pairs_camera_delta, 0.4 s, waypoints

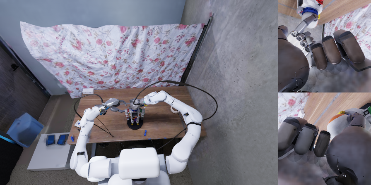R -42 127 1161, -4 5 100, 100 3 4, 67, tips -53 -118 238, -56 -200 244, -20 -140 138, -1 -142 133, 16 -149 128. L -131 139 1061, 58 54 61, 21 -83 52, 46, tips -89 135 214, -89 194 219, -43 152 124, -25 150 119, -8 162 111. Camera 1284, 1 -65 -76

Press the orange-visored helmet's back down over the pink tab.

R: position x=+0 y=+6 z=+0 rotation rx=+4.0 ry=+0.1 rz=+0.1 grip=-42 thumb thumb_x=+0 thumb_y=+0 thumb_z=+0 index index_x=+0 index_y=+0 index_z=+0 | L: position x=+0 y=+0 z=+0 rotation rx=-0.1 ry=-0.5 rz=-0.4 grip=+1 thumb thumb_x=+0 thumb_y=+1 thumb_z=+0 index index_x=+1 index_y=-2 index_z=+0 middle middle_x=+0 middle_y=+0 middle_z=+0
